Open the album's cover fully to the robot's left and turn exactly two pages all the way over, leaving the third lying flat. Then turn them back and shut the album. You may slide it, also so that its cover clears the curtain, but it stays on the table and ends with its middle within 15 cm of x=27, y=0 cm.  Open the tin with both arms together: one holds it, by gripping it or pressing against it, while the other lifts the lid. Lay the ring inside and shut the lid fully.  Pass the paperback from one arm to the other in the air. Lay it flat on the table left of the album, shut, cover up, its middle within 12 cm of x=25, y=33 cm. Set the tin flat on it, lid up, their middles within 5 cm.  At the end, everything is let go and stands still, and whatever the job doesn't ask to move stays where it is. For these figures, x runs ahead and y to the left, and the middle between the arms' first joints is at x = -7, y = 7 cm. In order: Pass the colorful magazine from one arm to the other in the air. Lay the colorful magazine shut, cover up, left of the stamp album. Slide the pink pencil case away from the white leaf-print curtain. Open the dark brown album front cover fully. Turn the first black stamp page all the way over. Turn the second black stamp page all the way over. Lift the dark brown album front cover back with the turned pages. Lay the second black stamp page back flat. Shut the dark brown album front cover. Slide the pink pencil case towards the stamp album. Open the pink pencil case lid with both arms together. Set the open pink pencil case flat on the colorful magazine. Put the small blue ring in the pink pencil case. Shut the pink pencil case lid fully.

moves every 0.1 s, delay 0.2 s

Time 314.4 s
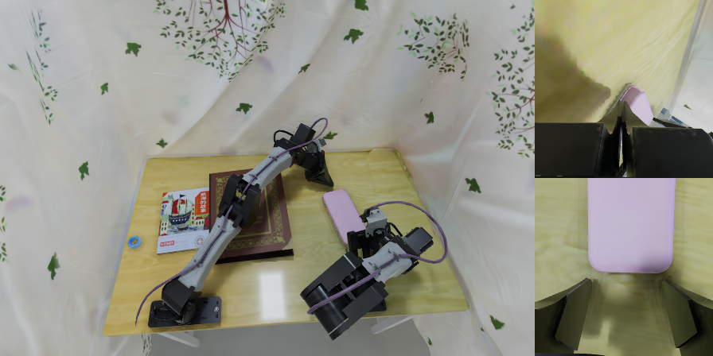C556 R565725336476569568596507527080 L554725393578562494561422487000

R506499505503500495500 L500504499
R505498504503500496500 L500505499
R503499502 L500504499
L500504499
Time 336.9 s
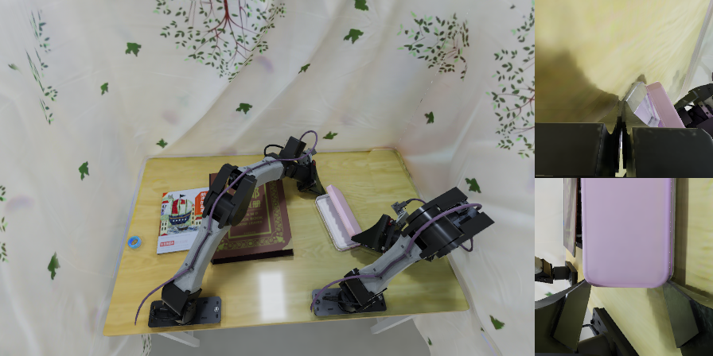C556 R563718338425538554552584514082 L546728386578563502562423488000

R496489505499504509500 L502505505506482506500
R497489505499504509500 L501504505507482506500
R497489505499504509500 L501504505507482506500
R497489505499504509500 L501503505507482505500
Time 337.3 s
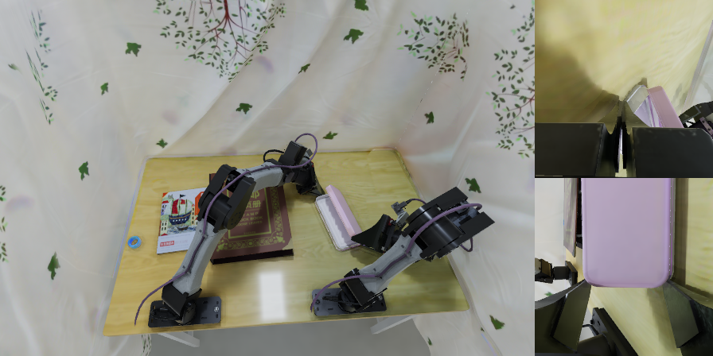C556 R563718338425538554552584514082 L545728387573567517568427493000

R497489505499504508500 L501503505507482505500
R497489505499504508500 L501502504507482505500
R497489505500504508500 L501502505507482505500
R497489505500504508500 L501503504507482505500
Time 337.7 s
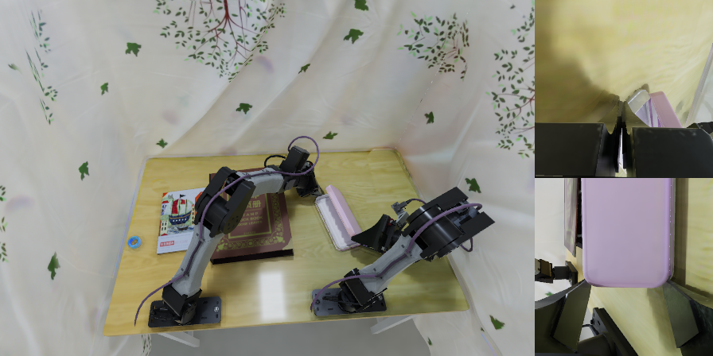C556 R563718338424538554552584514082 L544728387565569532573431499000

R497489505499504508500 L500503505507482505500
R497489505499504508500 L500503505507482505500
R497489505499504508500 L501502503507483504500
R497489505499504508500 L502502502506484503500
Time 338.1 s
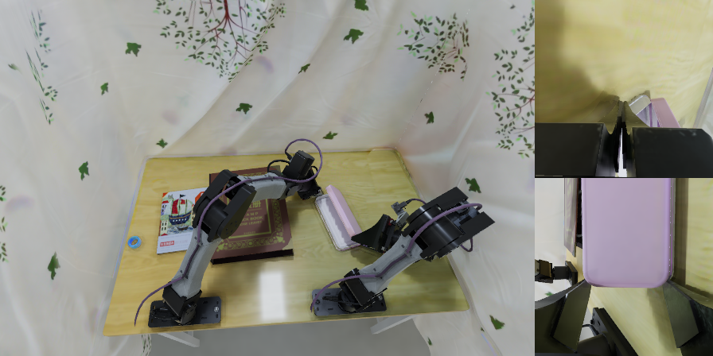C556 R563718338424538554552584514082 L543728388555570545576436506000

R497489505499504508500 L504502501505487502500
R497489505500504508500 L506503499504490501500
R497489505499504508500 L506503498503493500500
R496489504499504509500 L506503498502495499500
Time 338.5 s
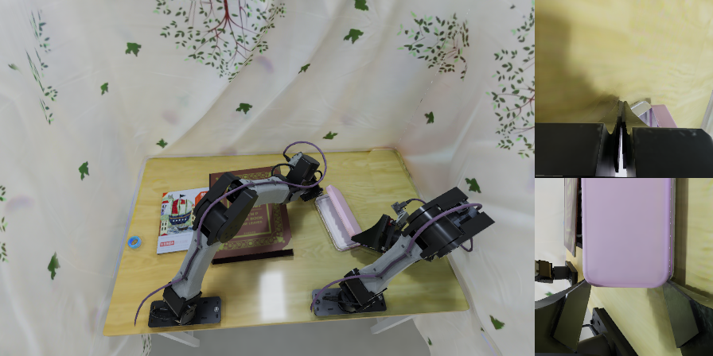C556 R563718338424538554552584514082 L542727389546570555579439511000

R496489504499504509500 L506503497502496498500
R496489504499504509500 L506503497501497498500
R496488504499504509500 L507503497501497498500
R496488504499504509500 L507504497
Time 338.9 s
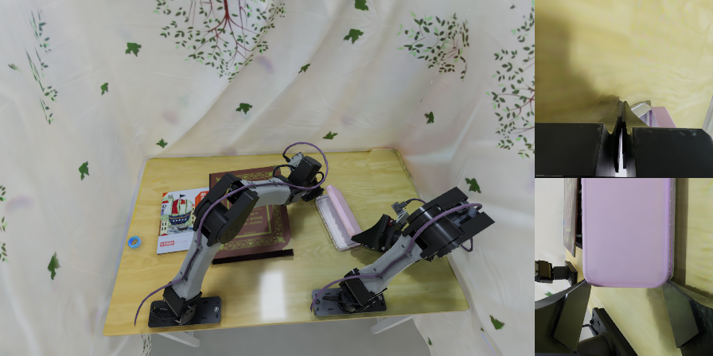C556 R563718338425538554552584514082 L542727389544569557579440513000

R496488504499504509500 L507504497
R496489504499504509500 L507504497
R496488504499504509500 L507504497
R496488504499504509500 L507504497
R496489504499504509500 L507504497
R496488504499504509500 L507503497
R496488504499504509500 L507503497
R496488504499504509500 L507504497501498499514
R496488504499504509500 L507504497501498499506
R496488504499504509500 L507503496501498499506
R496488504499504509500 L505505497
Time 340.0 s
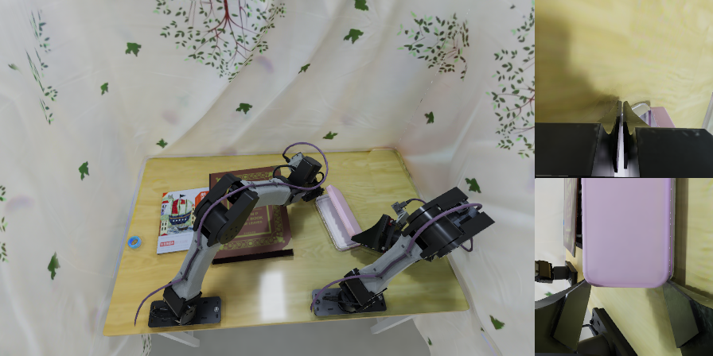C556 R563718338425538554552584514082 L542727389544569558578439513005

R496488504499504509500 L506504496500498499506
R496489504499504509500 L507503496500498499505
R496489504499504509500 L506503497
R497489504499504509500 L506503497
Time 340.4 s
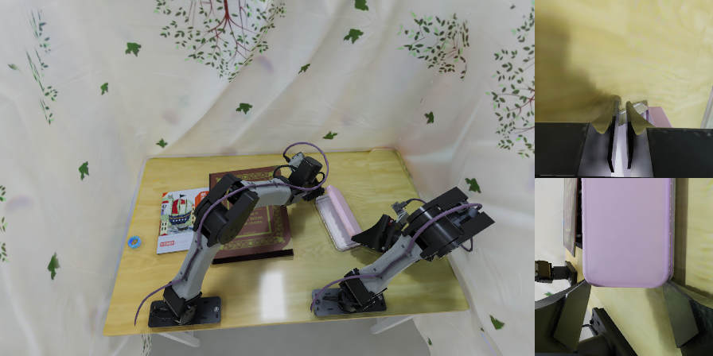C556 R563718338425538554552584514082 L543726389544569558578439513007

R497490503499504509500 L507503497
R498491503499504508500 L507503497
R499492502499504508500 L507503497
R499493501499503508500 L507503498
R500494499499503508500 L507503498
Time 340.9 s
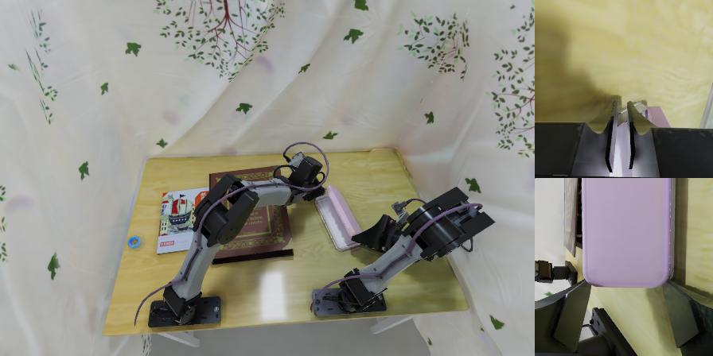C556 R563718338424537554552584514082 L543726389544568558578439513010

R500494497499503507500 L507503497
R501494495499502506500 L507503498
R501494492499501506500 L506503498
R500494490498501507504 L505503499
